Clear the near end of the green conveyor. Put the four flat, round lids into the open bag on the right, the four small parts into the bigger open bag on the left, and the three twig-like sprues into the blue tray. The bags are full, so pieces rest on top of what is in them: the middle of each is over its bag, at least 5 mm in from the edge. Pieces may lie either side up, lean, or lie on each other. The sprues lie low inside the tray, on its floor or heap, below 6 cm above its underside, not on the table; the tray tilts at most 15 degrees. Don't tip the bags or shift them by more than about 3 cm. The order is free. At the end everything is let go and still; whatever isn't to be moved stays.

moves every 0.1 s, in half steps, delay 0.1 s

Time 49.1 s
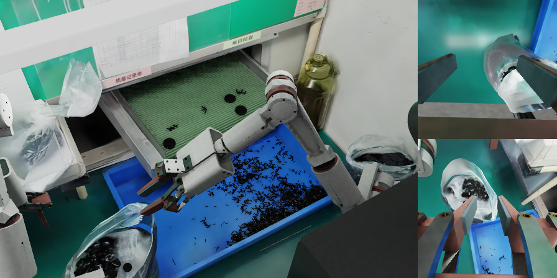C549 R468674364429570494480488597031e577687362 L412684349501600501586498551080e433677309

R538550721487562479500e494482538
R571560756484574475500e497478546
R605570761481580473500e496474553
R634572743477582471500e496470555
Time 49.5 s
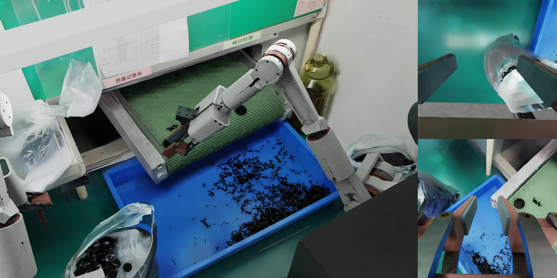C549 R479686412445581518527497596031e577683369 L412684349501600501586498551080e433677309

R649570708476578473500e497468554
R647562666477570476500e498470549
R635554620480558479500e499472543
R604538577484542484500e500478532
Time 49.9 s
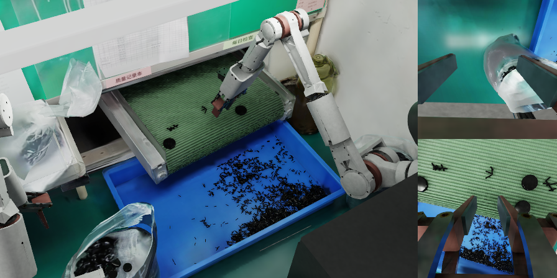C549 R510700453475593526574501567031e576677379 L412684349501600501586498551080e433677309

R561522542490524490500e500486521
R523508516497508496500e500494509
R503502504
R500500500
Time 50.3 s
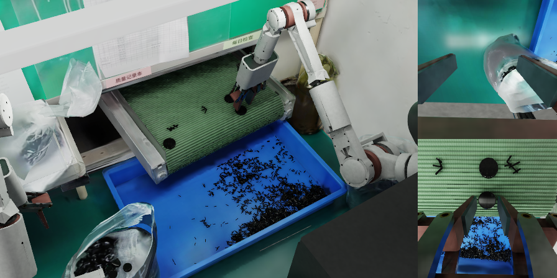C549 R522705461485596523584499555031e576675383 L412684349501600501586498551080e433677309

hold
hold
R499510502500500500513
R498518503500500500513
R498520503498500499509
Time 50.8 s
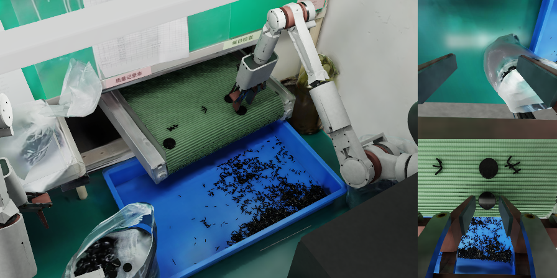C549 R521705461485596524584499555035e576675383 L412684349501600501586498551080e433677309

R498520503e525512521
R499512502e529512526
R507512508
R502514505
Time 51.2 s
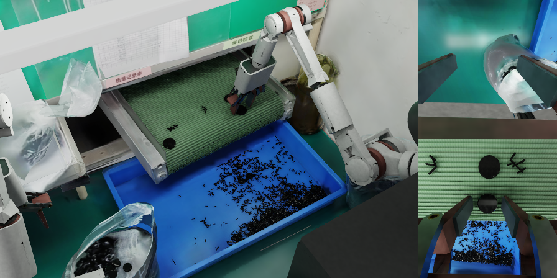C549 R521709462486596523584499555043e580677386 L412684349501600501586498551080e433677309

R499514502
R499508502500502500478e515506511
R500502500500502500478e514504512
R503500502500500500484
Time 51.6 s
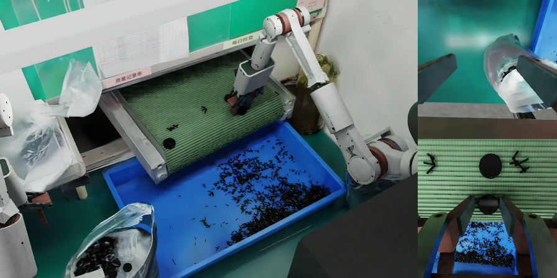C549 R520710461485596523583500555034e581677387 L412684349501600501586498551080e433677309

R503502502501500498491
R504498497500502500491
R503500499500500500491
R504490497
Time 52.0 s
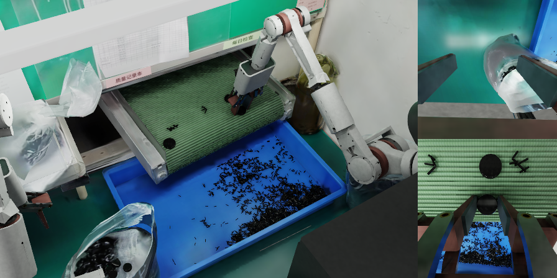C549 R520710462485596523584500555031e582677387 L412684349501600501586498551080e433677309

R505478496
R505472496
R503470495e510496519
R503476495e513498521
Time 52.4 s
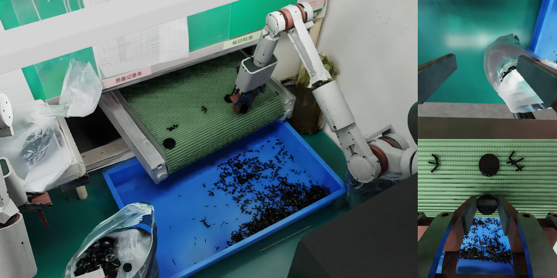C549 R521706460485596522584500555031e582677388 L412684349501600501586498551080e433677309

R506488501
hold
hold
hold
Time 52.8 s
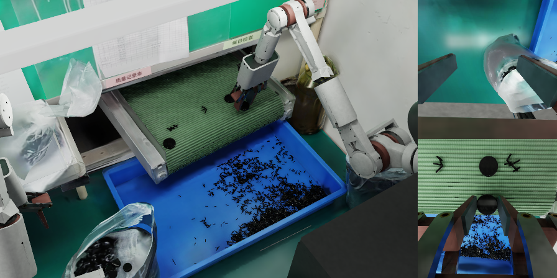C549 R522704460486596523584499555031e583676390 L412684349501600501586498551080e433677309

R504496500502504501490e499502497
R521488500504508497490e497506489
R543476497507516495490e494508483
R564464492507526495490e492512473
R585458484507532495490e487514465
